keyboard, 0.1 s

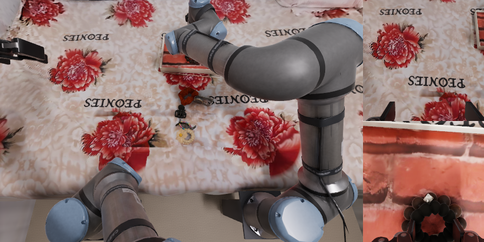R 61 723 698, -1 99 14, 100 0 3, 49. L -375 344 308, -2 88 47, 100 1 3, 88. Camera 763, 0 92 39, 100 0 0

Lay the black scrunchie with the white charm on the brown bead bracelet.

R> z25
